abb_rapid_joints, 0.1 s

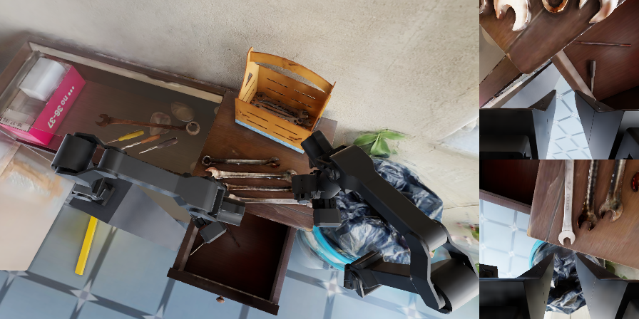R joints -51 84 59 -66 0 -62, 163 -223 92, -2 -1 -100, 95 30 -2, 26. L joints 12 111 77 -68 -4 -49, 34 87 43, 5 20 -98, -59 -78 -19, 24. Camera -97 -82 881, 35 11 -93, 31 -95 0
T_ROB_R: MoveAbsJ [-51.4,83.5,58.8,-66.5,-0.3,-61.7], vmax, fine, tool0;
T_ROB_R: g_MoveTo 25.9;
T_ROB_L: MoveAbsJ [11.7,111.1,77.4,-67.8,-3.5,-49.2], vmax, fine, tool0;
T_ROB_L: g_MoveTo 23.7;

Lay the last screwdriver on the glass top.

T_ROB_R: g_MoveTo 26.2;
T_ROB_L: MoveAbsJ [4.2,124.5,88.8,-69.4,-3.3,-62.8], vmax, fine, tool0;
T_ROB_L: g_MoveTo 24.2;
